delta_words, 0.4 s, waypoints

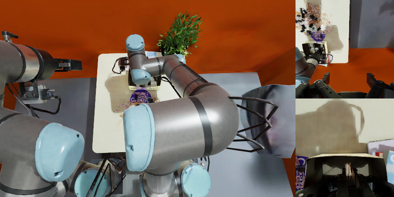R -45 843 413, 0 100 0, 1 0 100, 19. L -256 448 254, -1 88 47, -100 0 -2, 88. Camera 871, 2 95 32, 100 -2 0

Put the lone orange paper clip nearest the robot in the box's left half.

R right 1 up 51 near 4 ccw 1 close 1
